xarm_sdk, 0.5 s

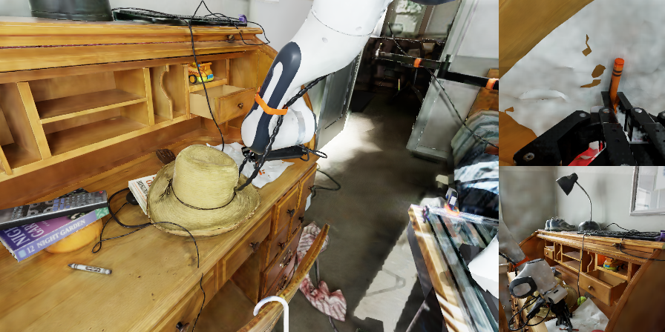R 577 -303 17, 23 -35 -91, 83 55 0, 7. Camera 385 461 439, 24 -84 -48, -95 -31 6
arm.set_servo_cartesian([577.0, -303.0, 16.7, -179.7, 24.6, 123.7])
arm.set_gripper_position(71)

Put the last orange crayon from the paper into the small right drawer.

arm.set_servo_cartesian([582.5, -310.5, 95.3, -179.9, 27.4, 127.5])
arm.set_gripper_position(2)
